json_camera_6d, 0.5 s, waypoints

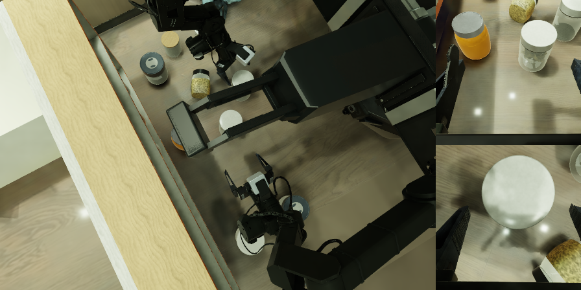R 70 -253 969, 43 51 75, -66 74 -13, 96. L 74 63 823, -45 -73 51, 87 -48 9, 101. Camera 1055, 0 -18 -98
{"right": {"position": [0.070, -0.253, 0.969], "rotation": [0.622, 0.437, -0.649, -0.657, 0.743, -0.129], "gripper": 0.096}, "left": {"position": [0.074, 0.063, 0.823], "rotation": [-0.180, -0.486, -0.855, 0.875, -0.477, 0.087], "gripper": 0.101}}

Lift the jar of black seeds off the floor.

{"right": {"position": [0.084, -0.235, 1.019], "rotation": [0.628, 0.437, -0.644, -0.654, 0.745, -0.132], "gripper": 0.097}, "left": {"position": [0.074, 0.063, 0.823], "rotation": [-0.180, -0.486, -0.855, 0.875, -0.477, 0.087], "gripper": 0.101}}
